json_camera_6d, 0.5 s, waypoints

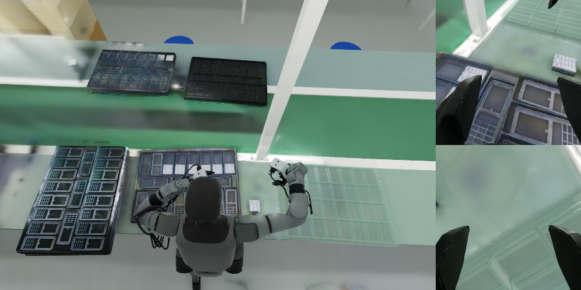R 282 154 1134, -28 30 91, 61 -68 41, 68. L -12 160 1085, 89 -7 46, 31 82 -48, 69. Camera 1167, 2 -50 -87
{"right": {"position": [0.282, 0.154, 1.134], "rotation": [-0.741, -0.672, -0.008, 0.610, -0.677, 0.412], "gripper": 0.068}, "left": {"position": [-0.012, 0.160, 1.085], "rotation": [0.340, -0.568, -0.750, 0.312, 0.820, -0.480], "gripper": 0.069}}

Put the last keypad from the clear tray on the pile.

{"done": true}
